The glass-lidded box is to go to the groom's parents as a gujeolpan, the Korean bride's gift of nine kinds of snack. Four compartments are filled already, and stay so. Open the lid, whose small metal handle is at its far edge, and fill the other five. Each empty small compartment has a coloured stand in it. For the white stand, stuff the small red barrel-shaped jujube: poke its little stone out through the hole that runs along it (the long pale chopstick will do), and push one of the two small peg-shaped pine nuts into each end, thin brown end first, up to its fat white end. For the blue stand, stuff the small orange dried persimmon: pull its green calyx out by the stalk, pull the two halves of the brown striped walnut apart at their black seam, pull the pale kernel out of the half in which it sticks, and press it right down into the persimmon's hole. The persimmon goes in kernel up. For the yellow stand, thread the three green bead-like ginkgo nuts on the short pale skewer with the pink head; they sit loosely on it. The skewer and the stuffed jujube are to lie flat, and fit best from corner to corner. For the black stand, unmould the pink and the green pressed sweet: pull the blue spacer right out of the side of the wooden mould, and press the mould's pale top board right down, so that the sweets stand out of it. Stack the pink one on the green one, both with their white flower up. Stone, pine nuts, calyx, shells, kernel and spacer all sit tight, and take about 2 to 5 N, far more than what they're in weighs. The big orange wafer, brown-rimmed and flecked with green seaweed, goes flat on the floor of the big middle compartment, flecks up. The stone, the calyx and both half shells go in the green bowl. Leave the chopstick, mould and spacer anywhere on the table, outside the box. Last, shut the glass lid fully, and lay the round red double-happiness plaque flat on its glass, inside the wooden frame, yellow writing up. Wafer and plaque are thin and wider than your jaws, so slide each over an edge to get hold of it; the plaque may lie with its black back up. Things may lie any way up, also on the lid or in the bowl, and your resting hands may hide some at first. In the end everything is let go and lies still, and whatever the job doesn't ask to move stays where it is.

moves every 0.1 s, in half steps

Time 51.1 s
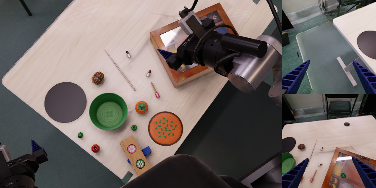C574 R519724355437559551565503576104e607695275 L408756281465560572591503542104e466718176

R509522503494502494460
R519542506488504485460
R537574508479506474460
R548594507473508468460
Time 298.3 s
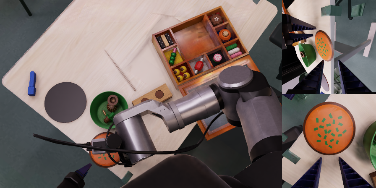C574 R488776282483599499489499599041e556693303 L462769267545567559459575448036e437704160

R502506501
R502506501
R504506501
R504506501
R504506501
R504506501
R504506501
R504506501
R504506501
R504506501
R504506501
R504506501
R500502500
R498498499
R490498499
R481500500
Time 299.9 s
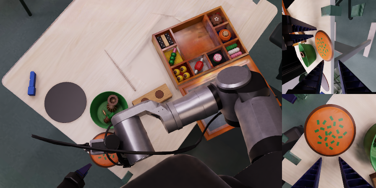C574 R487776282483599499489499599041e555693303 L462769267545567559459575448036e437704160

R473500499
R471500499
R475500500
R487502502
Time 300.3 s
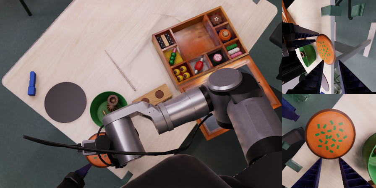C574 R482776282483599499489499599041e550694302 L462769267545567559459575448036e437704160

R489502501
R487502500
R487502500
R489502501
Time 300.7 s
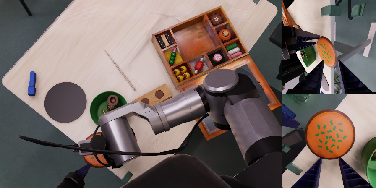C574 R479776281483599499489499599041e548694301 L462769267545567559459575448036e437704160

R490502499
R488502498
R492502499
R497502501
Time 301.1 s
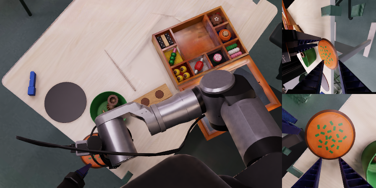C574 R477776281483599499489499599041e546694301 L462769267545567559459575448036e437704160

hold
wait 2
R508502503 L493496502504506495500
R514500502 L484490503507514492500
R518488504 L465496505512520489500
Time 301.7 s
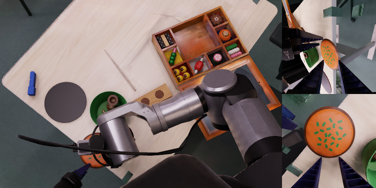C574 R479775282483599499489499599041e548693301 L461768267553561558459579454036e435703162

R515472501 L460498508515524486500
R515454505 L458510507513520487500
R513448511 L467512510510516489500
R511452512 L477514507508514490500
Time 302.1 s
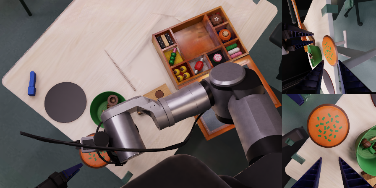C574 R483767283484599499489500599041e551691305 L455769268567551554461586468036e432705171

R508464507 L481510506505510491500
R508472507 L485508506504506495500
R510478508 L488506504503504497500
R510480508 L492504504503504497500
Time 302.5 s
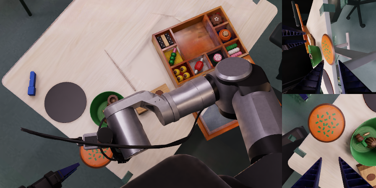C574 R485762284484599499489499599041e553688307 L453771268571547552463588472036e431706178

R506484506 L492504504
R504486506 L494502504503502499500
R504488506 L495502503503504497500
R505488504 L496502505
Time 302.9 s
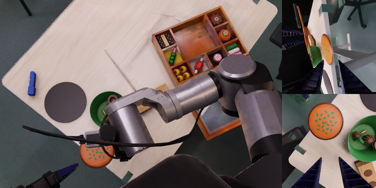C574 R486760285483599499489499599041e554687308 L452772268573545551463589474036e431707181

R505488504 L494502504
R505490504 L497500503503502499500
R503494503
R499496502 L497498503
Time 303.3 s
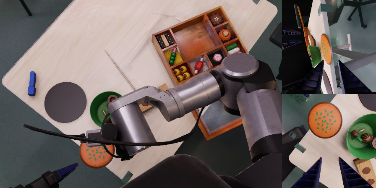C574 R487759286483599499489499599041e555686308 L452773268574544551464590475036e430707183

L499498504
L499496504
hold
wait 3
L510508508
